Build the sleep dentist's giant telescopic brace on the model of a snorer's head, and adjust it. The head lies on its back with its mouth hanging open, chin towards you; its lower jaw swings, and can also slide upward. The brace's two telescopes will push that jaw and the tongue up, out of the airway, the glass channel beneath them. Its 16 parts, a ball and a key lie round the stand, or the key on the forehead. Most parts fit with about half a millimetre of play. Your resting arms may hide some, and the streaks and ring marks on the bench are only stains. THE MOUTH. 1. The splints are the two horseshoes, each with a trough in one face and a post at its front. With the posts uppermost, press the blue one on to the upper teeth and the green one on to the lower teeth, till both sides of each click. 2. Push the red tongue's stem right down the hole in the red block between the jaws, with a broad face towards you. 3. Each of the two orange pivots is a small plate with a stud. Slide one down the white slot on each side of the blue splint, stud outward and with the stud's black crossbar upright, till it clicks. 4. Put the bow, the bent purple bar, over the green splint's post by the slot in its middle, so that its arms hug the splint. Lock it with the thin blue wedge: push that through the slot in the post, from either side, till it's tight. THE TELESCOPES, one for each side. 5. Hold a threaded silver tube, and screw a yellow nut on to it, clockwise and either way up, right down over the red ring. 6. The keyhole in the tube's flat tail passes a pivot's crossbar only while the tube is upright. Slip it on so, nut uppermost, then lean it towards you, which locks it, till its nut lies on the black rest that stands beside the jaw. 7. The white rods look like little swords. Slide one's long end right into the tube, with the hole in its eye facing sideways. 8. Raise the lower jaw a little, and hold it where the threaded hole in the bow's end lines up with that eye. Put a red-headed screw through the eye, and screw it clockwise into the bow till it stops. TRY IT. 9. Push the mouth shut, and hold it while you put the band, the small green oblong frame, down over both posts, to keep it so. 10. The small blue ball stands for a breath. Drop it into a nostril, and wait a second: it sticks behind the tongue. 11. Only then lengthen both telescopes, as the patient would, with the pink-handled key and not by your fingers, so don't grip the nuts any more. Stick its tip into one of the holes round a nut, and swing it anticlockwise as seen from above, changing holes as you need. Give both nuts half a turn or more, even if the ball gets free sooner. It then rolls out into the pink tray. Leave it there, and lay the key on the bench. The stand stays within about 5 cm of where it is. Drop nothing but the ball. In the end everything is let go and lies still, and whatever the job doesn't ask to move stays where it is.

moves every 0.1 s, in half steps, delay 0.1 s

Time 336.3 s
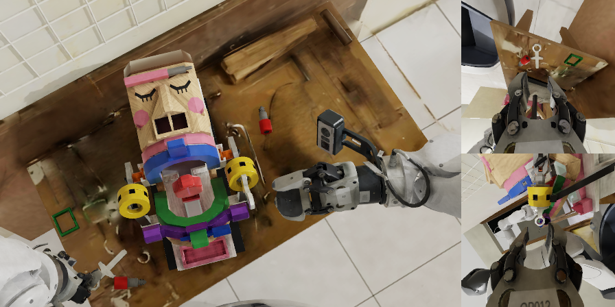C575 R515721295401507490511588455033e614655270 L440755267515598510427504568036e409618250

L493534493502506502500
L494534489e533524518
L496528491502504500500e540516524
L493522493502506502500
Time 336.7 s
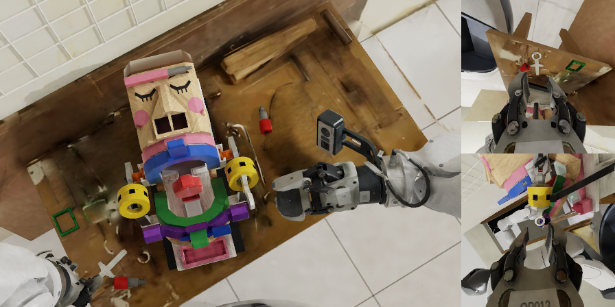C575 R515721295401507490511588455033e614655270 L440761266515598511429503570036e414622253

L491520492
L496516497
L496514497500502500500e539508519
L499514496e549508523
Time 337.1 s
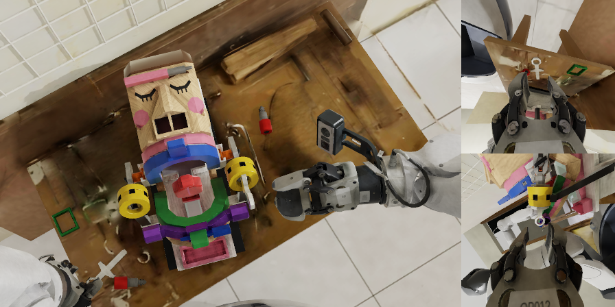C575 R515721295401507490511588455033e614655270 L439765265515598512430502571036e418625255

L493514495501506504500
L492510499
L498504498
hold
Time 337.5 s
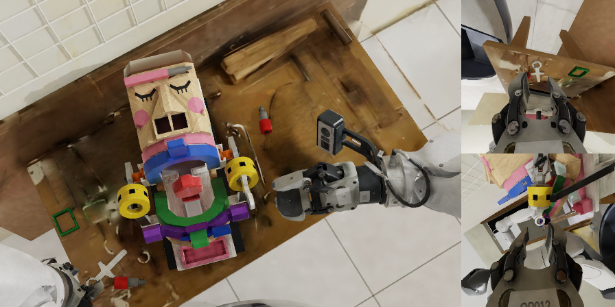C575 R515721295401507490511588455033e614655270 L438767264514598512431501573036e423626258

hold
L502518498500496500500
L504532499500494500500
L509536498500494498500
L508526499500494498500e531524506
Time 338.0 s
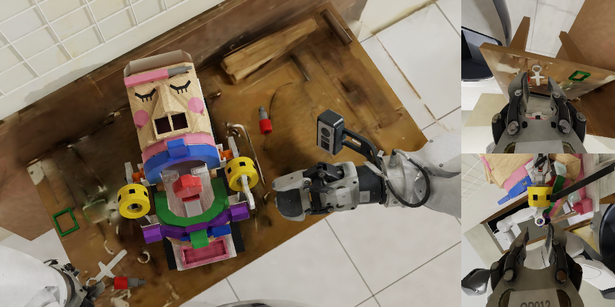C575 R515721295401507490511588455033e614655270 L438771264513598512430501571036e424629257

L506520501e537518511
L500518500
L498516500
L502516498
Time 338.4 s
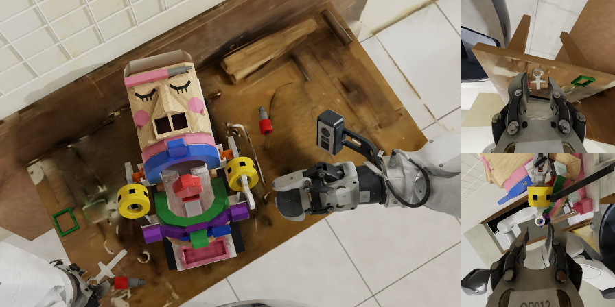C575 R515721295401507490511588455033e614655270 L440775265514598513428501569036e429634258

L502516500
L502516500e518514501
L504512501e520512502
L500508498
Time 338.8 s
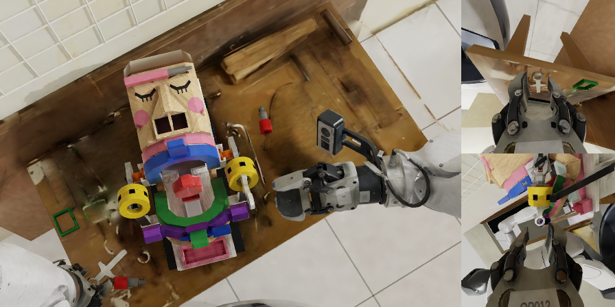C575 R515721295401507490511588455033e614655270 L440778265514598513428501569036e430636258

L498502498
hold
hold
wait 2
L500500500500500500473
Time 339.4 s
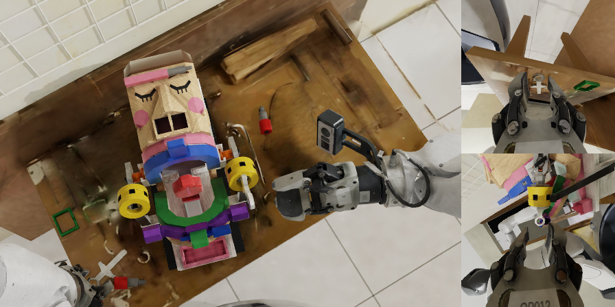C575 R515721295401507490511588455033e614655270 L440778265514598513428501569036e431637258

L500500502500500500473
L500500502500500500483
L500500500500500500488
L498500500500500500488
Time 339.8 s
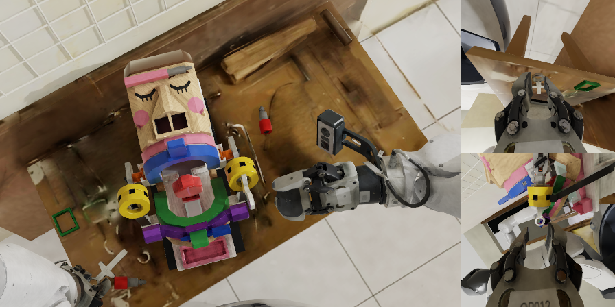C575 R515721295401507490511588455033e614655270 L440778265514598512428501569022e431635258

L498500502500500500488
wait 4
L496468497
L493434493498498500490
L497430493494490489490
L505440493488482477490
L511460496487478473490
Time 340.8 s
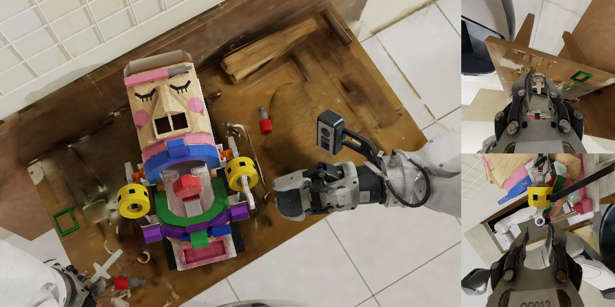C575 R515721295401507490511588455033e614655270 L440766262521597508425511565022e427627259

L516472503487478473490
L518480503487478473490
L515482505488478475490
L516484503488478475490
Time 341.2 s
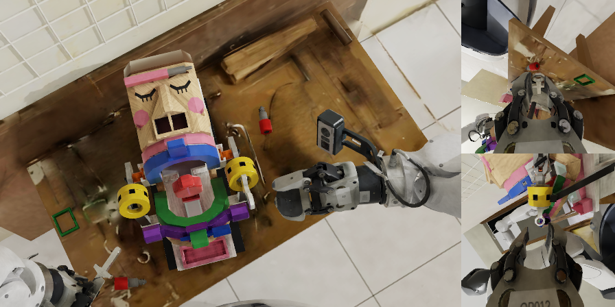C575 R515721295401507490511588455033e614655270 L444762262536593503420530552022e421624257

L518484499487478473490
L516484501485478473490
L516484501487478473490
L516482503487478473490
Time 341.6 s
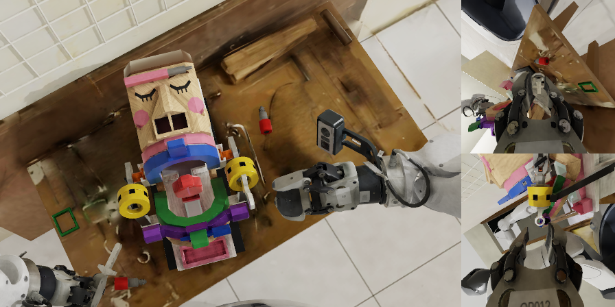C575 R515721295401507490511588455033e614655270 L447758262553585501421550536022e415626254

L516482499485478473490
L516482503487480473490
L516482501487480473490
L516482503486478475490
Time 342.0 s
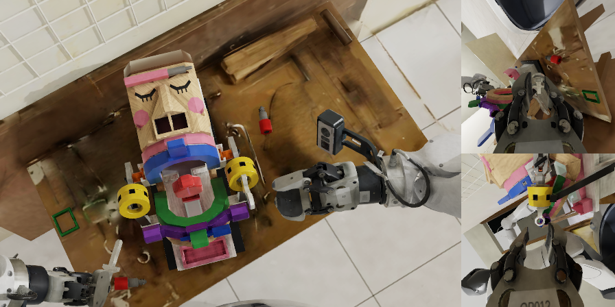C575 R515721295401507490511588455033e614655270 L451753262569572501429568518022e411629249

L516480503486478475490e464526461
L518478503487480473490e460528454
L519476508487476471490
L521474508487478473490
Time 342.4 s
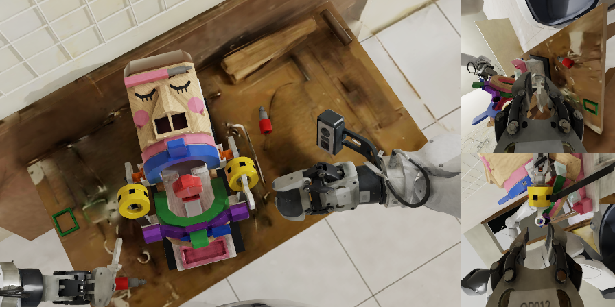C575 R515721295401507490511588455033e614655270 L455748263582557507443582498022e405635242

L518474503487478473490
L517472505487478473490e470526452
L516472503485480473490e467528445
L518464513487476471490
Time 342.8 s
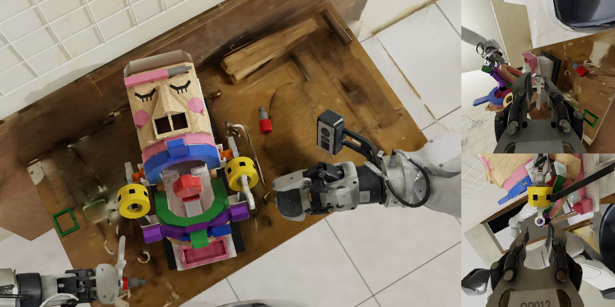C575 R515721295401507490511588455033e614655270 L458742263590541513461590481022e402639236

L520462512487478473490
L519460506485478473490
L519456506485478473490e474516444
L521448508487478473490e469510437
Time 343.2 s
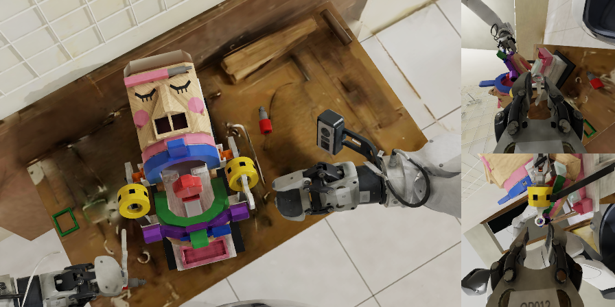C575 R515721295401507490511588455033e614655270 L462735265593528523480593469022e398641230

L521436516487476471490
L525422517487478471490
L526412513485480471490
L520440514491488482490e479492460
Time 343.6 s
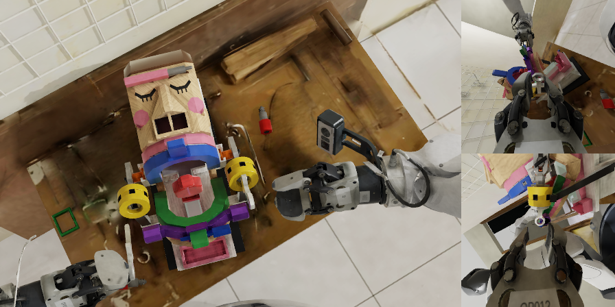C575 R515721295401507490511588455033e614655270 L467720268592511537507590456022e393641221

L513472517498496491490e491506470
L507490520501494496490
L507494516
L508496512498498498490
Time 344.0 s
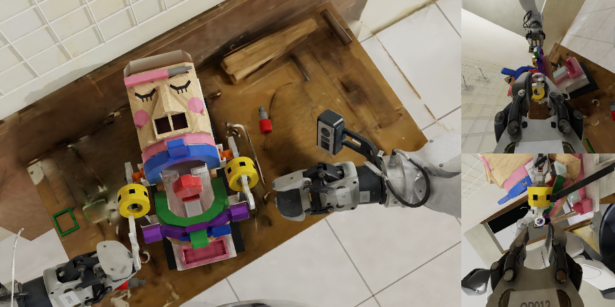C575 R515721295401507490511588455033e614655270 L468717271591508540511589456022e391641217

L510494512
L508494510498498498490e500510490
L505496507e500510488
L500498502
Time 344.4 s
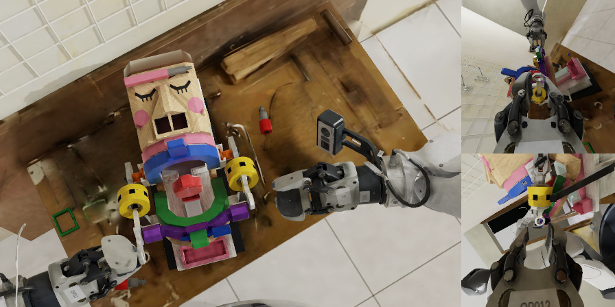C575 R515721295401507490511588455033e614655270 L470716272591507540513588455022e391641217

hold
hold
hold
L497502508
L498504512502496500490
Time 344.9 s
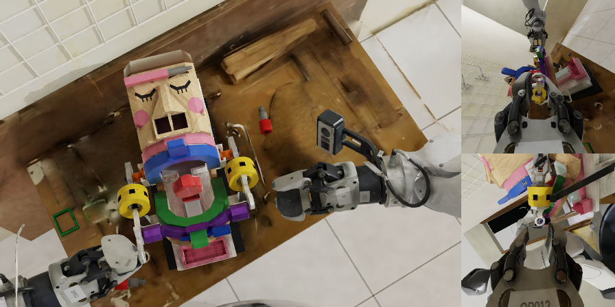C575 R515721295401507490511588455033e614655270 L470716272591507541513588455022e391642216

L499506514
L502506511
L499506514
L499506514e503512492
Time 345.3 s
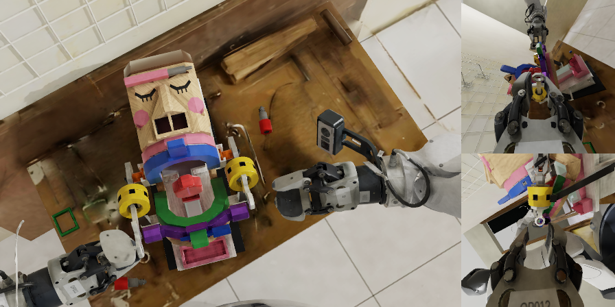C575 R515721295401507490511588455033e614655270 L469717275590507542513589456022e392643216

L498504510e502510488
L499500504
hold
hold
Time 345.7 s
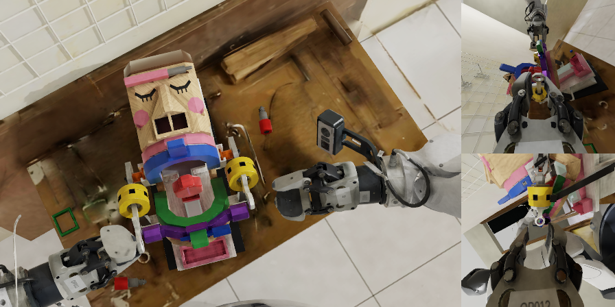C575 R515721295401507490511588455033e614655270 L469718276590507542514589456022e393645216

hold
L498506510500498502490
L496510520
L497508516
L497508514
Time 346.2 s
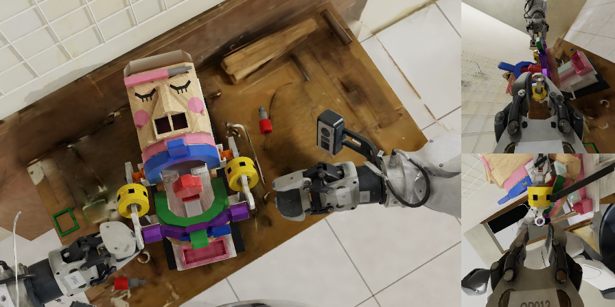C575 R515721295401507490511588455033e614655270 L468719278590508543513589456022e393645216

L497508514
L497510516
L497508514
L500506510
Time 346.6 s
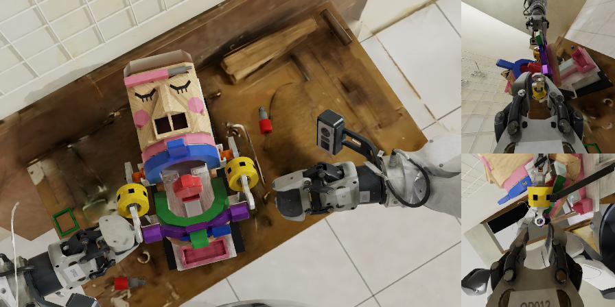C575 R515721295401507490511588455033e614655270 L468720280590508543513589456022e395647218

L500506510
L498506512e505512495
L498506510e503510492
L499502506
